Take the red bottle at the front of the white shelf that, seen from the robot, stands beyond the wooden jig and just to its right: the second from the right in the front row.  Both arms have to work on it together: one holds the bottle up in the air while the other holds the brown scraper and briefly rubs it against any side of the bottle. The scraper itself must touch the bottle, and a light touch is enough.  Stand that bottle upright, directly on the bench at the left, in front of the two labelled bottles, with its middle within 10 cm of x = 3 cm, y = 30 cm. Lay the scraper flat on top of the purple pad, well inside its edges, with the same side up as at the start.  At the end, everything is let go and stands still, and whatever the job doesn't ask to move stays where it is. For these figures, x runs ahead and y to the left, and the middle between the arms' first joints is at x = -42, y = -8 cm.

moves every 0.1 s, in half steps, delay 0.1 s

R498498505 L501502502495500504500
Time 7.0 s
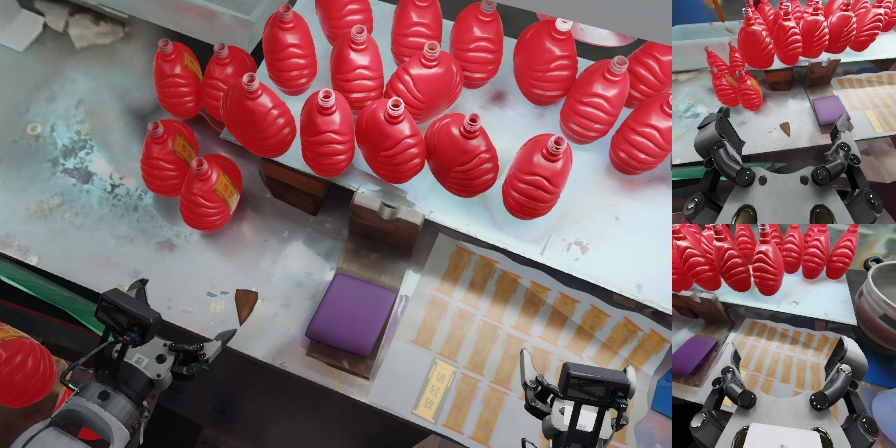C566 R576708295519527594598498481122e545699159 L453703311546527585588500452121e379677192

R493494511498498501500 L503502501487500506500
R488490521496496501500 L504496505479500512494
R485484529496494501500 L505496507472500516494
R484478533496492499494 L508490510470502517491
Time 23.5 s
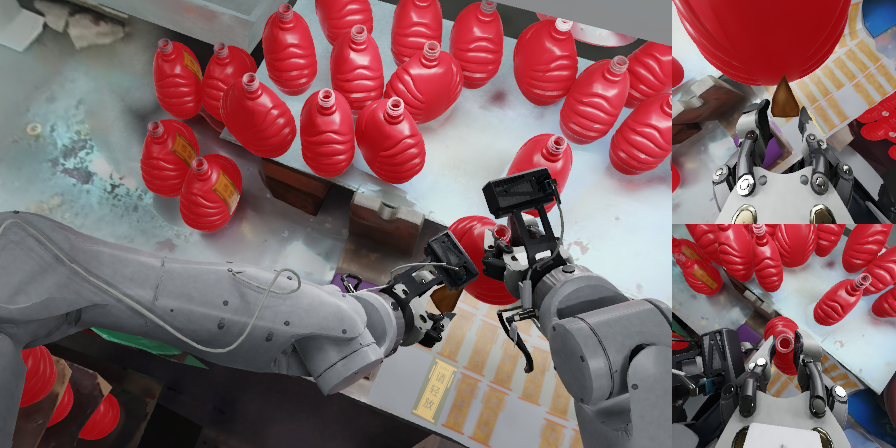C566 R549686328479565573596500528024e581682214 L536718313560571537552500415036e426638295

L506498500
L506496498
L504496499
L504496499
L504498499
L504498499
hold
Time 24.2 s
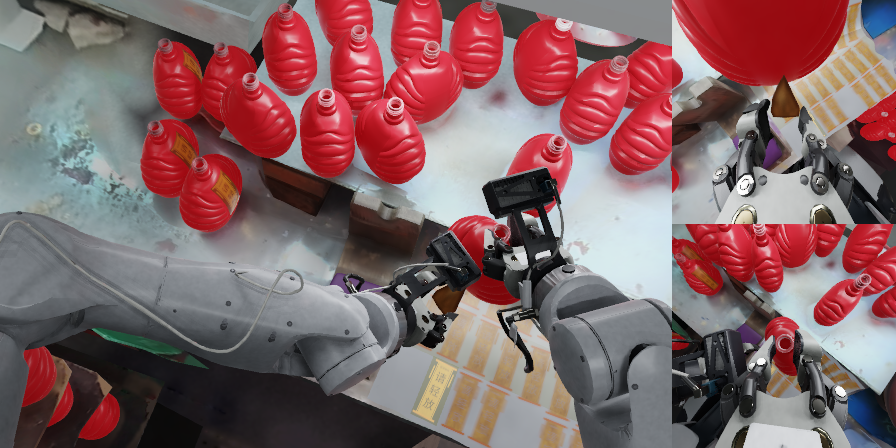C566 R549686328479565573596500528025e581682214 L537718313560571537552500415036e427639295

hold
hold
L485500493
L471500483
L445514487493492511490
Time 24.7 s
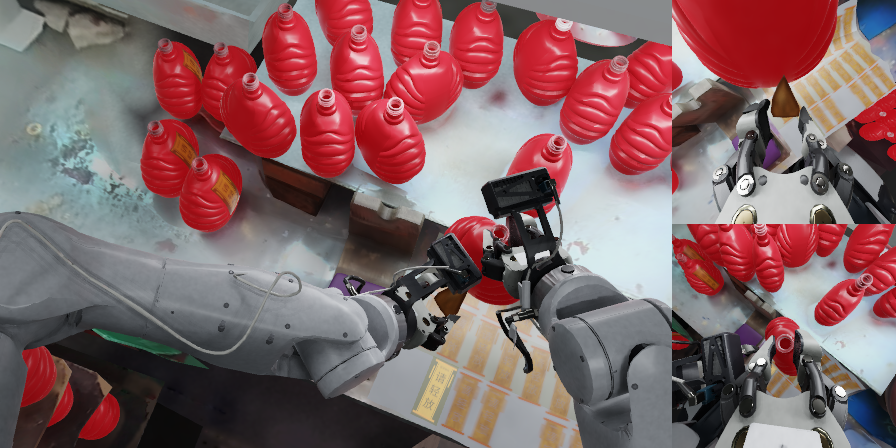C566 R548686328478565573596500528025e581682214 L536717311561570536551500414036e426638295

R504500501 L433526496488486519490
L429530503484482522490
L426534507481480526490
L427536509480480528490
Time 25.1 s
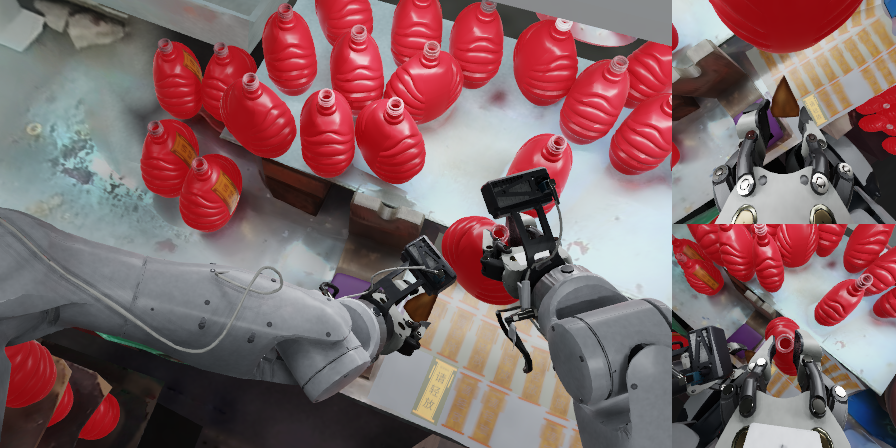C566 R548686328478565573596500528025e581682214 L525721310549580535559499419036e422637296

L427534510480480528490
L431536514479480526490e494500500
L432538513478480527490e500504500
L445540513475480526490
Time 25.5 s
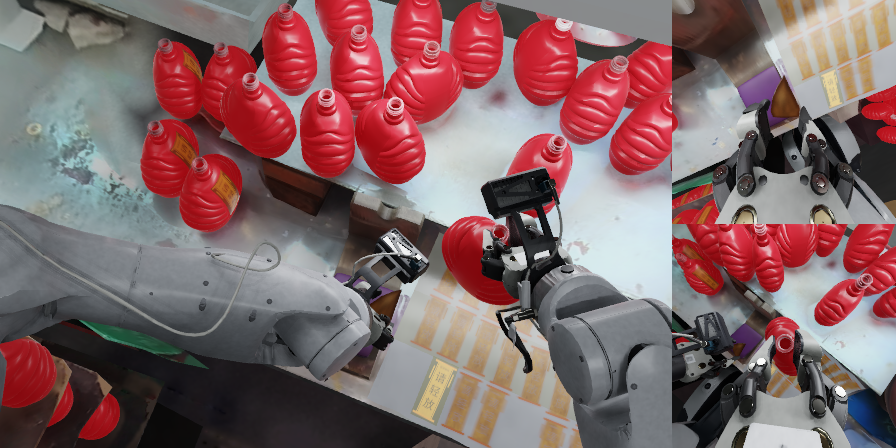C566 R548686328478565573596500528025e581682214 L512728311529592527569499427036e422635296

L456542509473482526490
L468544507473484526490
L473546507471486527490
L477546506471486525490
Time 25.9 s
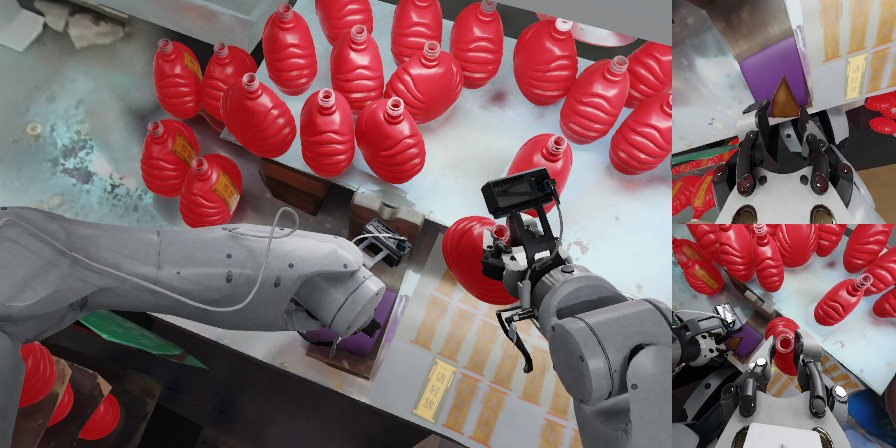C566 R548686328479565573596500528025e581682214 L505735312510599511577499436036e428636295

L477544508474486524490
L483532506483490517490
L484526503486492513490
L484526501483492512490
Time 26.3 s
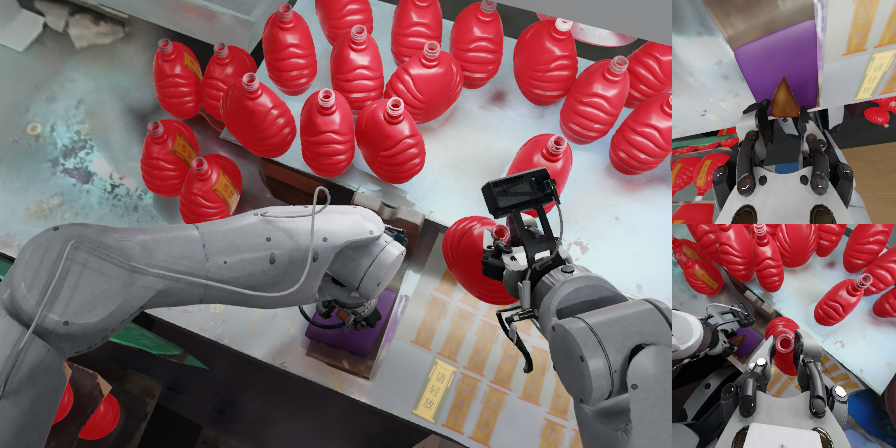C566 R548686328479565573596500528025e581682214 L503741313497600495581499441035e439640293

L484522501487492511490
L485520501491494510490
L489518500492496507490
L490516497495498504490
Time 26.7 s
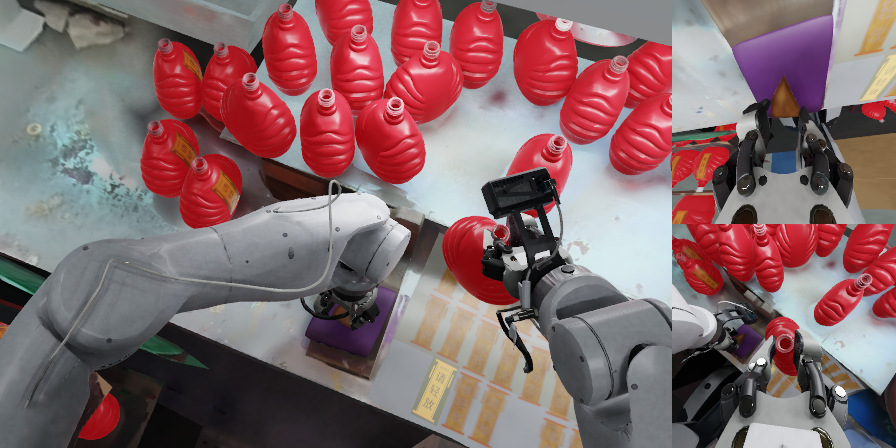C566 R548686328479565573596500528025e581682214 L501744314492599487583499444035e444644291

L490514497
L490514497
L491516499
L493516498
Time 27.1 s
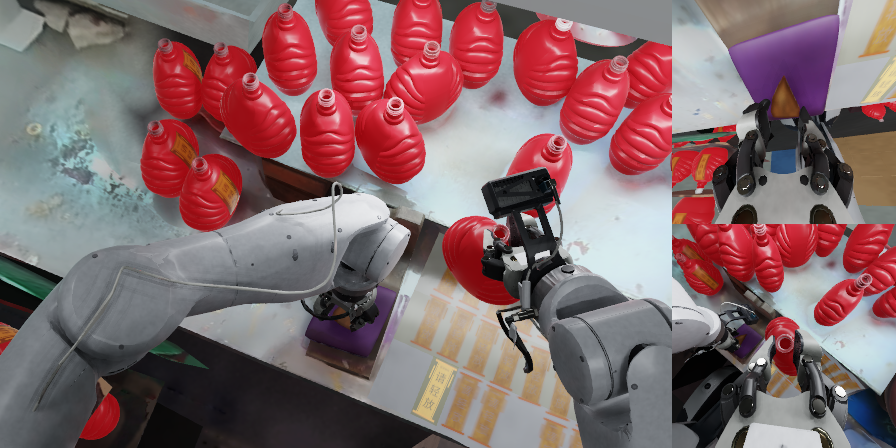C566 R548686328479565573596500528025e581682214 L501747314492599486583499444035e446645290

L493512498
L491508499
L491504499
L491504499
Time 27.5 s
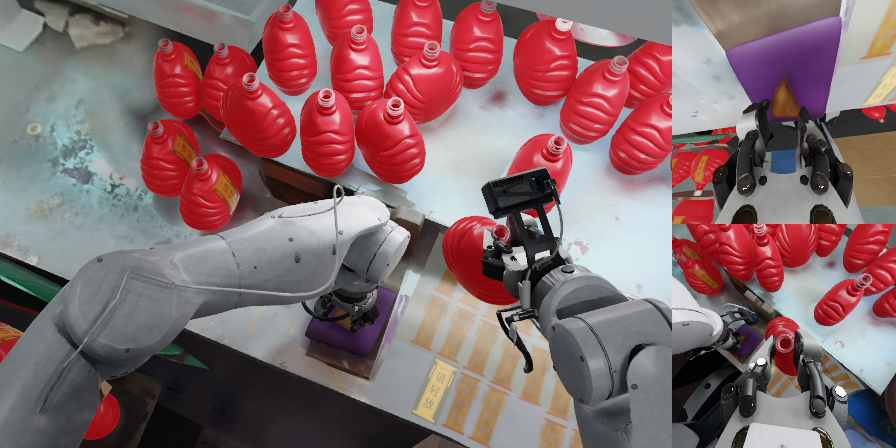C566 R548686328479565573596500528024e581682214 L501748314492599486583499444035e446646289

L491504499
L491504499
L493502498
L496502499
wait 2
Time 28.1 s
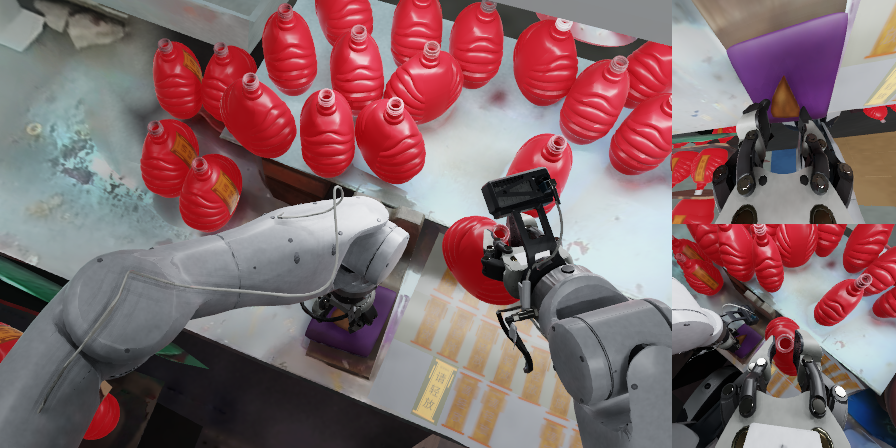C566 R548686328479565573596500528024e581682214 L500748314491599486583500444035e446647289

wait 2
L500500500501498502516
L500500500500498500516
L501500497500500500514
hold
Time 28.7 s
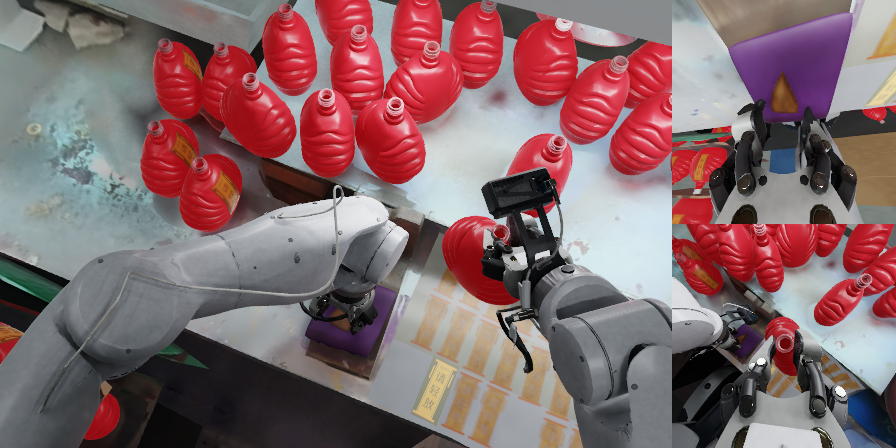C566 R548686328479565573596500528024e581682214 L500748314490599486584500445048e446647289

hold
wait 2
L500480500
L501460502
L491438510501498497500
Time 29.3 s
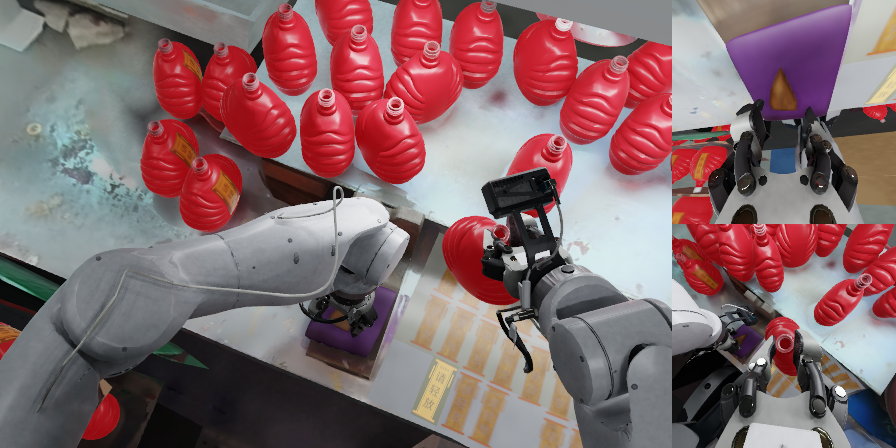C566 R548686328479565573596500528024e581682214 L500748313490598485583500445050e446646290

L477430514505496496500
Re516488497 L472430516507496495500
R496500499e518486496 L464438517508494493500
R493500498500498500490 L454444520510492492500
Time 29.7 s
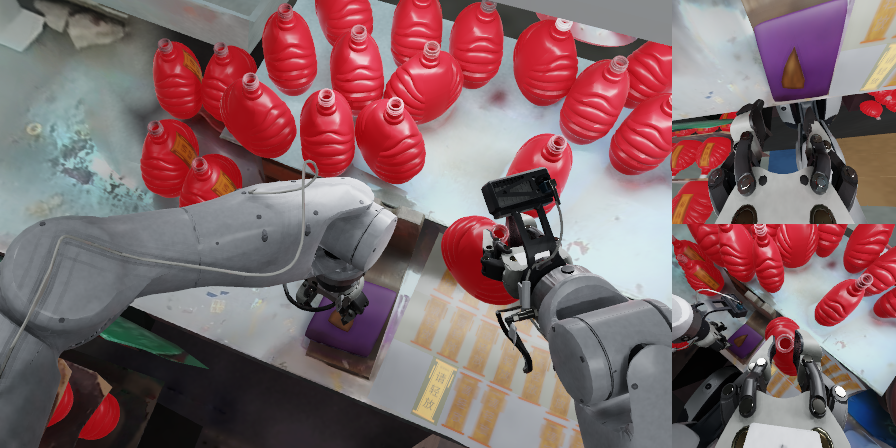C566 R548686328478565573596500528024e582681214 L495734315493599488585500447050e435636294

R489500500 L444448522511492494500
R491500499 L465464514509494495500
R474506498500494500490 L465464514509494495506
R457510498500490500490 L455458518511494494506
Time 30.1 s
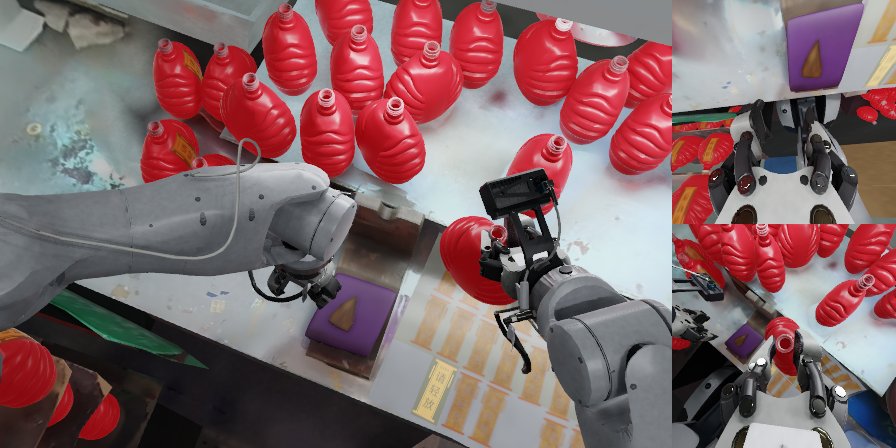C566 R547686328478564573596500529024e582680214 L487726318497600494588500452051e421629296

R446512498500488500490e498498507 L449452524511492494500
R435514497501486502490e497498510 L448454522511492494513e426482490
R428514495501484502490 L448454520511492494513e427484485
R424516495500482500490 L445454519509492495518
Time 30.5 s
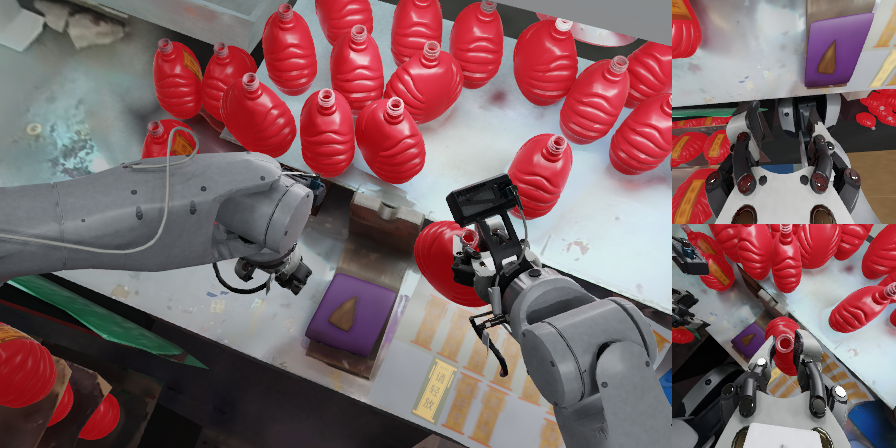C566 R537689327472564571593500537024e581680215 L476718322500600501590500456062e408625295

R418516495500480500490 L444454522511494494512
R418514497501482502490 L443456524511494494515
R420516496499484503490 L440460521509492497510
R420516496499482503490 L440460521508494497512
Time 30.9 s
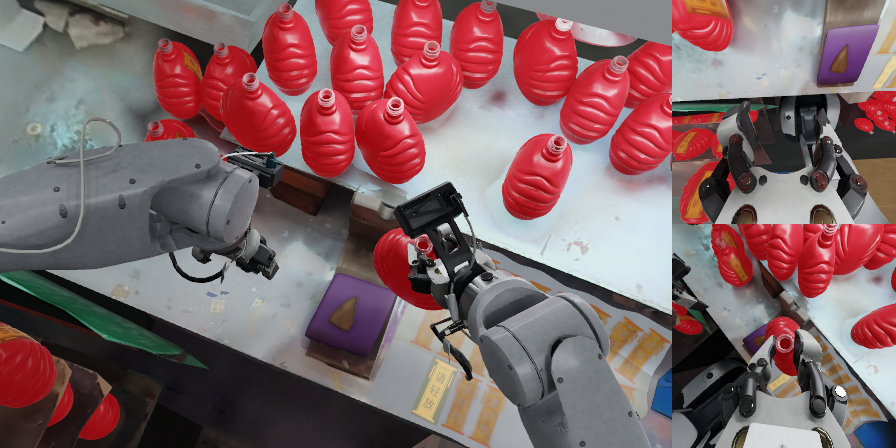C566 R523692326464564567588499548024e578682218 L465710326504600508592500461082e394621290

R420516496500482500490 L439462519508494497507
R422516495500482500490 L438462522508494497508
R420516494501482502490 L439464519506494498505
R420516496499482503490 L438464522508494497507
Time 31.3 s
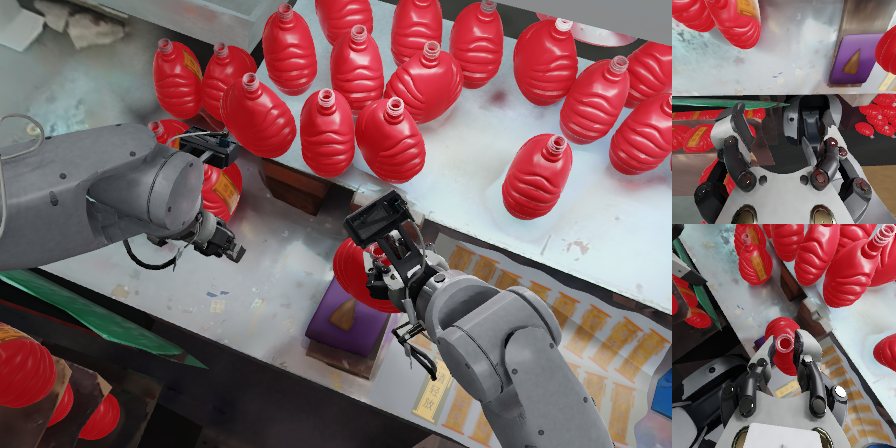C566 R509695325456564563582499558024e573683222 L453702330505599513593500464093e384618284

R420516496498482501490 L438464522508496497505
R420514496501484502490 L437464520506494498507
R420514496501484502490 L437464520506494498505e455508463
R420518496498484501490 L437466520508494497506e457512462
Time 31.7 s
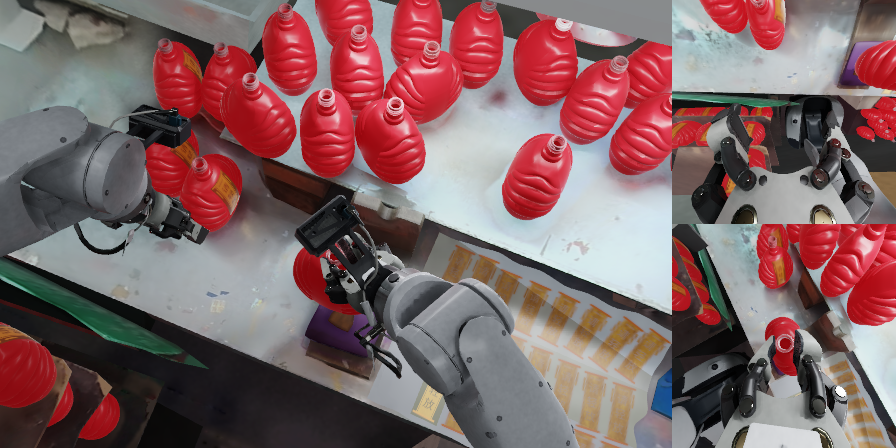C566 R494699325449564557574499567024e567684226 L441696334505598517595501468101e375617277

R419518499498484501490 L439466519507494495500
R420516500501486502490 L439466519505496496506
R420518502501488502490e450504522 L440462523508494497505
R421518504500490500490e446504521 L436462524508494497507
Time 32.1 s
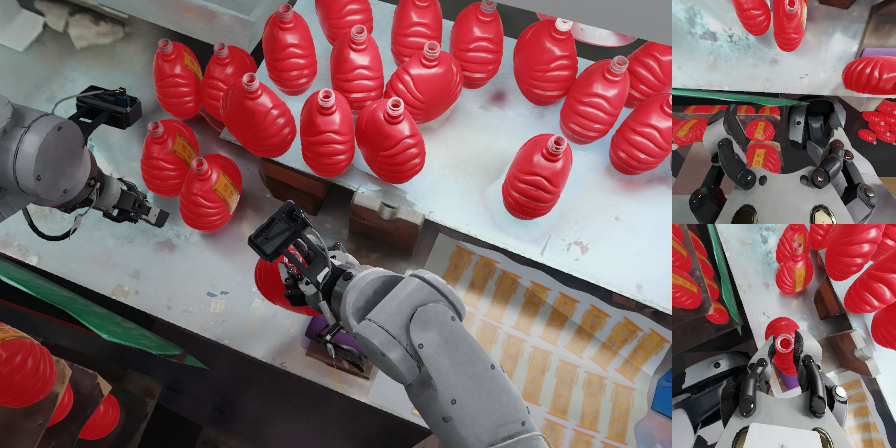C566 R482702325444564553568500573024e561684230 L430690337507598521595500470106e368618271

R418520503499490503490 L438462522508494497505
R417520504499490503490 L438462522508494497506
R420520509498492501490 L443464520506494498500
R421518511 L453472518506494498500
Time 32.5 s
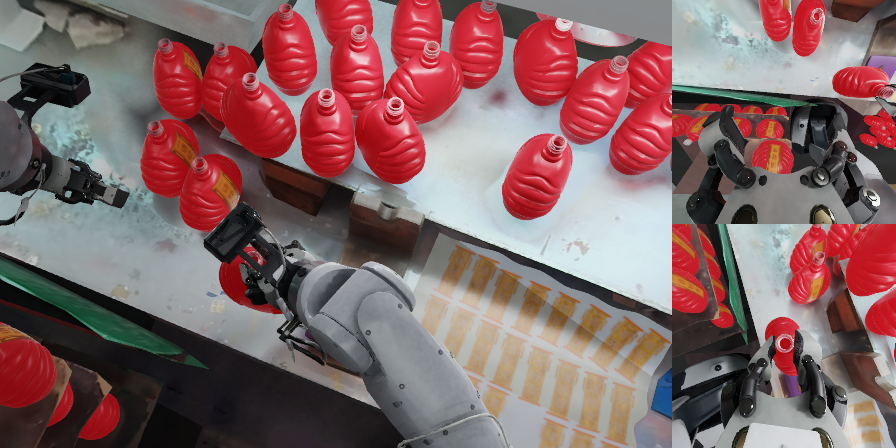C566 R468706326441564549564499577024e551684234 L418684340507596525596500473113e363620264

R422518512501496502490 L463476515506496498500
R422520512501496502490 L472482510
R424520512 L478484510
R422518512498496501490 L484488508
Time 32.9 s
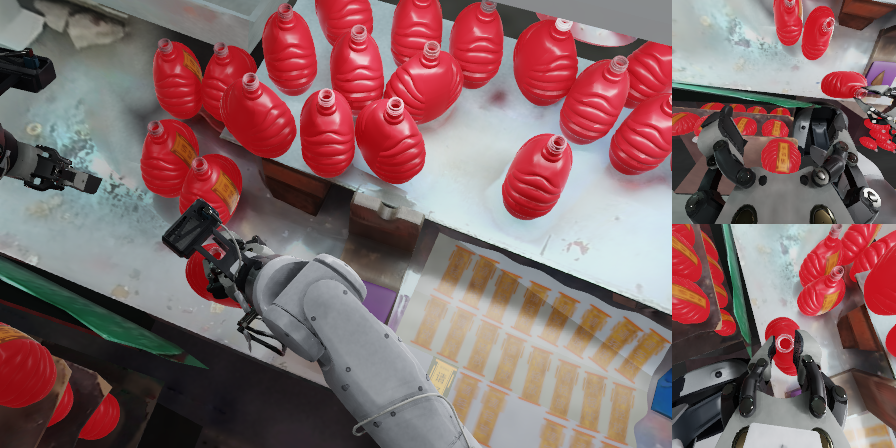C566 R453711330440564548562499578024e540681238 L410679343507596528597500475115e360621261

R424518512 L486490507502498499500
R449508507 L489494504
R459512504500496500490 L491494503502498499505
R462516507 L491492503502498499505
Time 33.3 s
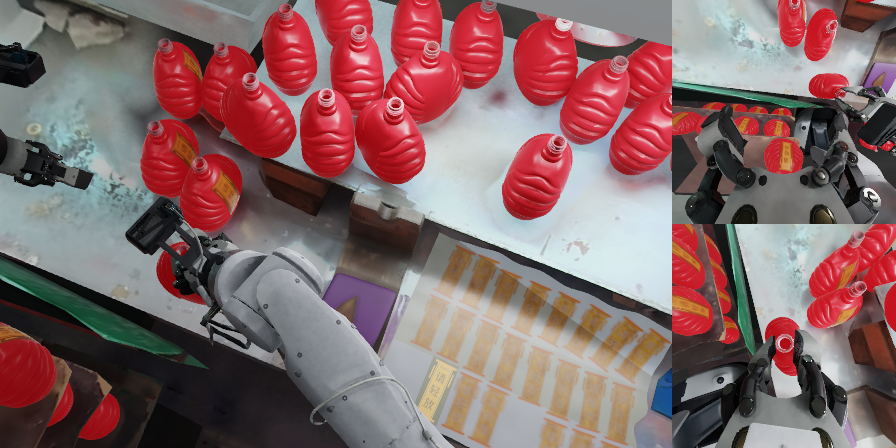C566 R442715332439564547561500579024e530678241 L408678344507596529597500476116e360621260

R463516504 L493492505
R471514502 L495496504
R482518502e491484510 L497496503
R487516500e497486510 L497496503
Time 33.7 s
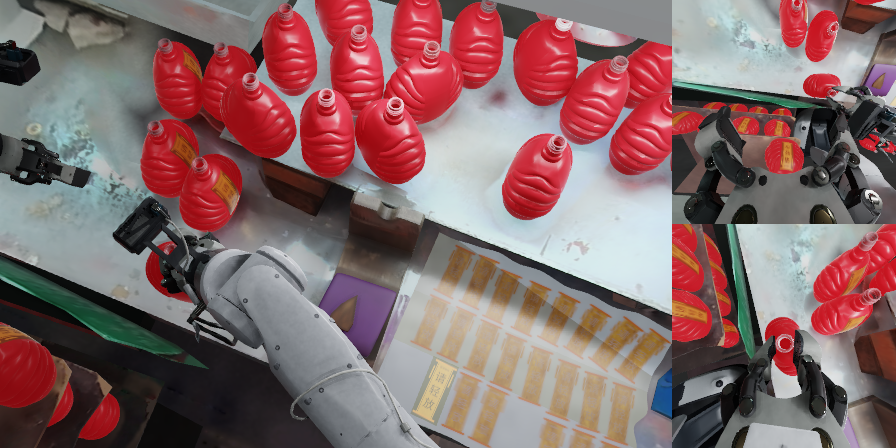C566 R437718334438564546560500580024e525675243 L407677344507595529597500477119e360621260

R494514502 L499498503
R492512503 L498498501
R491508499
R491506499
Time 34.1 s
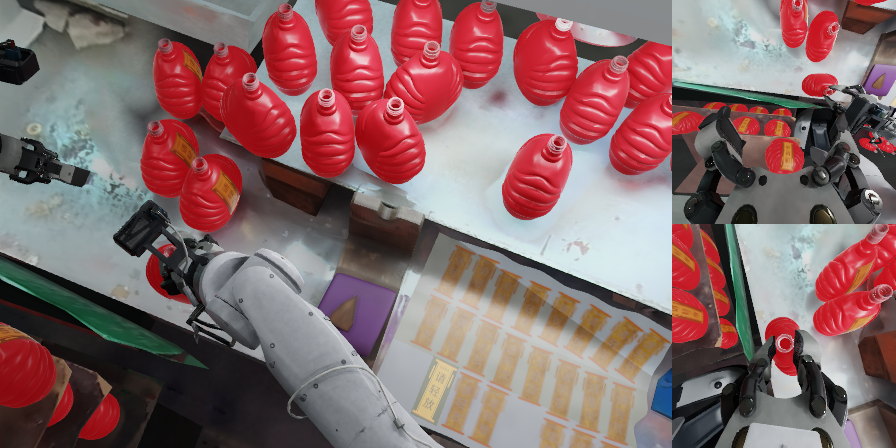C566 R436722334439564546560500580024e524674243 L407677344507595529597500477119e360621260

R491506499
R493510498
R495510498
R495506498e502492506
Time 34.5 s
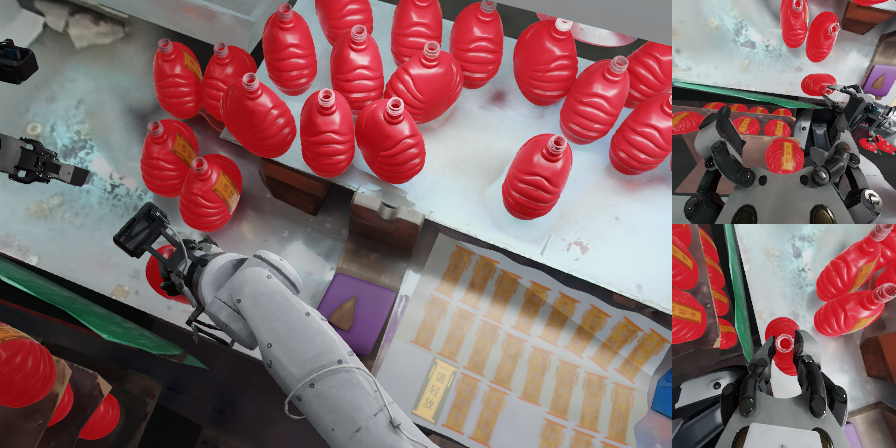C566 R436723334439564546560500580024e523673243 L407677344507595530597500477119e360621260

R494504496e505492507
hold
R505502502
R505502502
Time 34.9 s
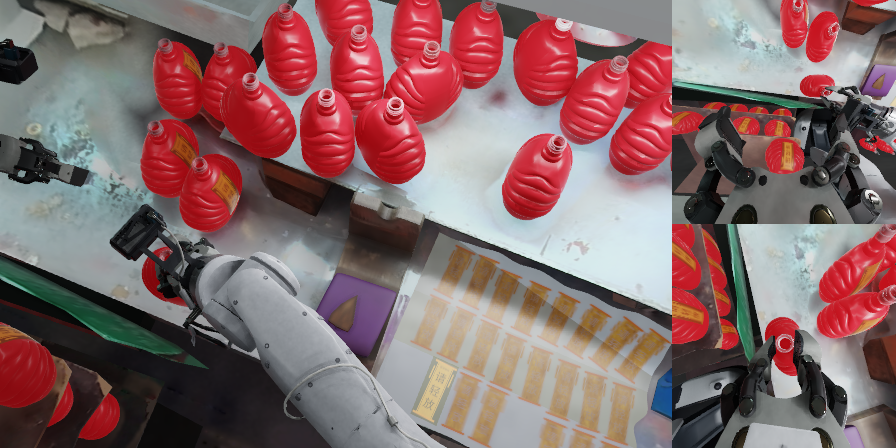C566 R434723334438564546560500580024e523672244 L407677344507595530597500477119e360621260

R503502501
R503502501
hold
hold
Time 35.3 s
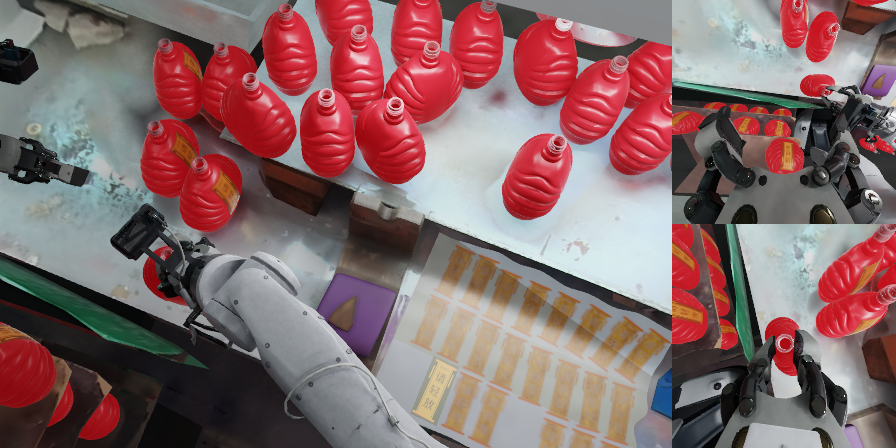C566 R435723334438564546560500580024e524672244 L407677344507595530597500477119e360621260

R502502499500500500527
R502502499500500500527
R500502500500500500523
R500502500500500500507
hold
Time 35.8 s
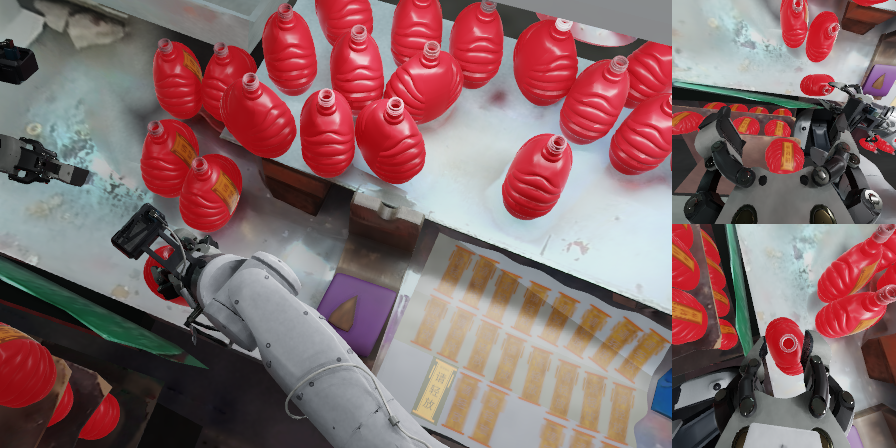C566 R435723334438564546560500580049e524672244 L407677344507595530597500477119e360621260

hold
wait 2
R506490494
R513478489
R528456482
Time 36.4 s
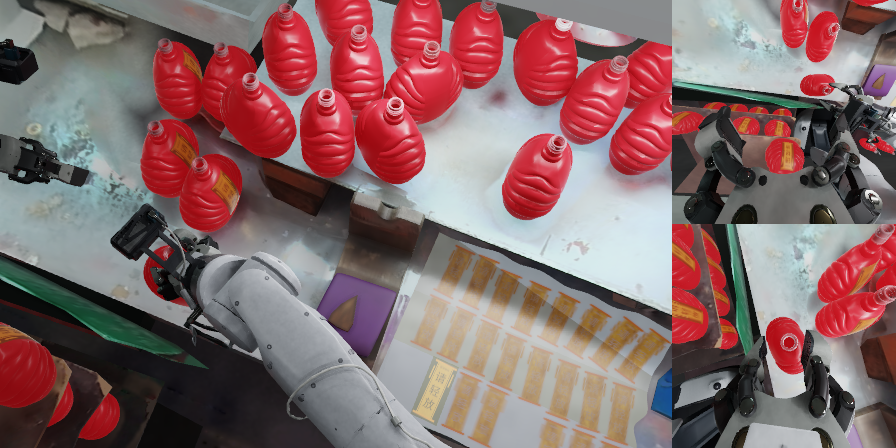C566 R435722333438564546560500580050e526673244 L407677344507595530597500477119e360621260

R538440476
R535442479
R530456483
R528464484500500500506
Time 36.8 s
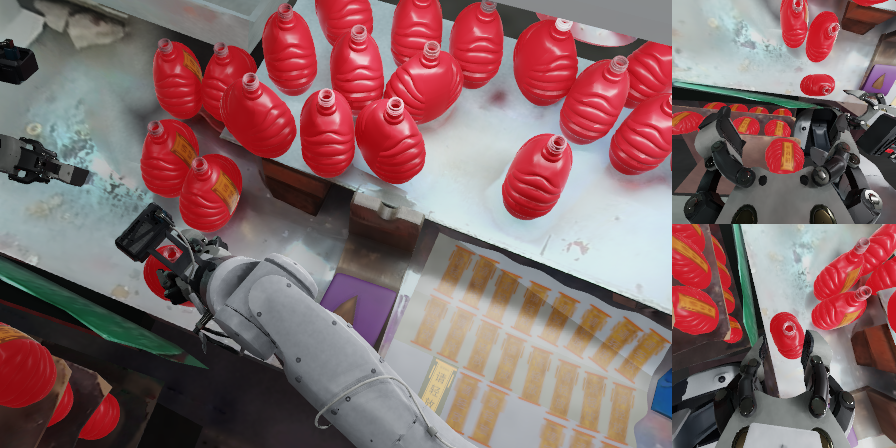C566 R440713329438564546560500580050e534675243 L407677344507595530597500477119e360621260

R526466484500500500506
R524470490500500500521
R520472491500500500518
R514482497500502500512
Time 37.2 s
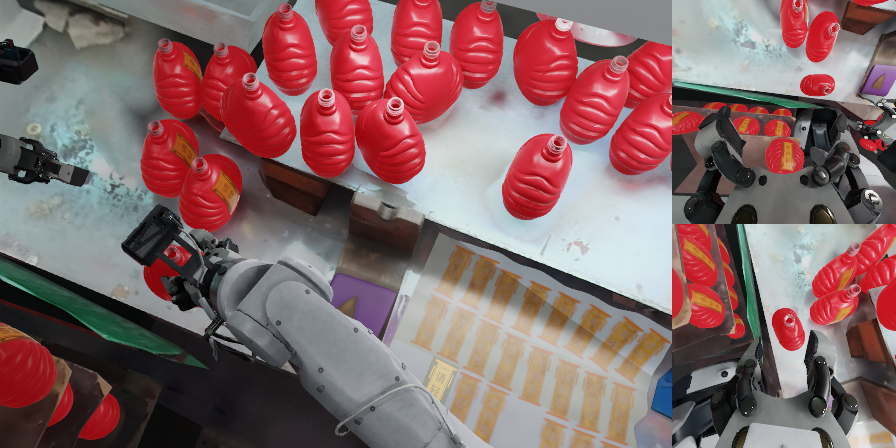C566 R445706325438564545559500581065e540676243 L407677344507595530597500477119e360621260

R509492501
R505498502
R505500502
hold
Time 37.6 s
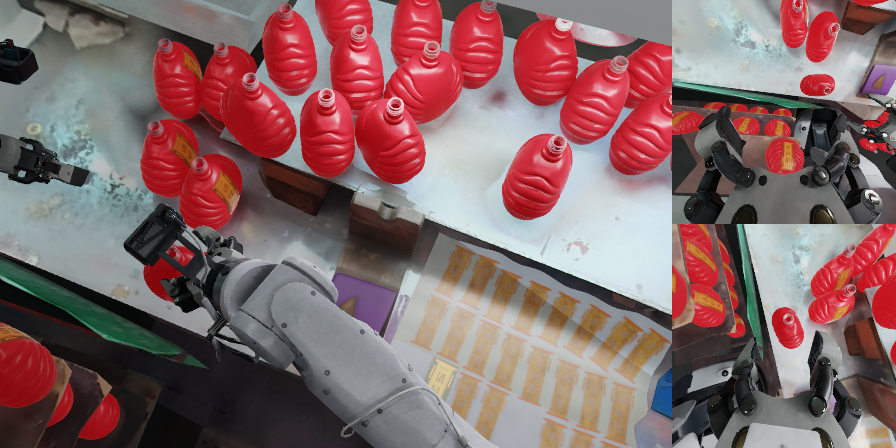C566 R446704325438564546559500581072e541676243 L407677344507595530597500477119e360621260

hold
hold
hold
hold
hold
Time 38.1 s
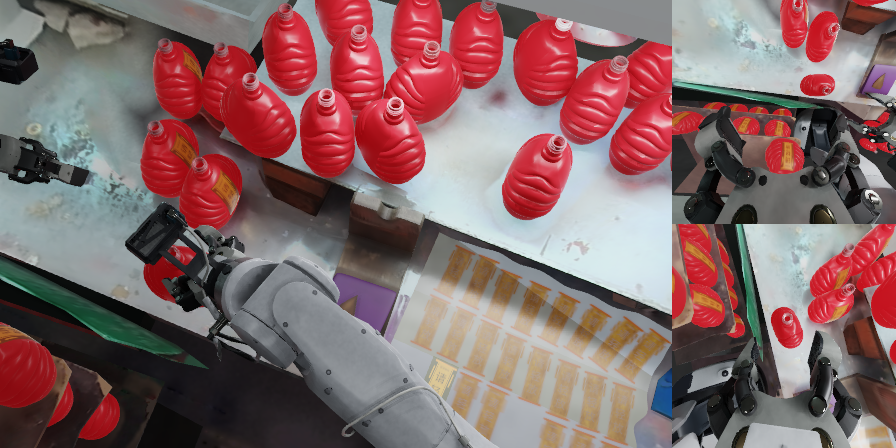C566 R446704325439564546560500580072e542676242 L407677344507595530597500477119e360621260

hold
hold
hold
hold
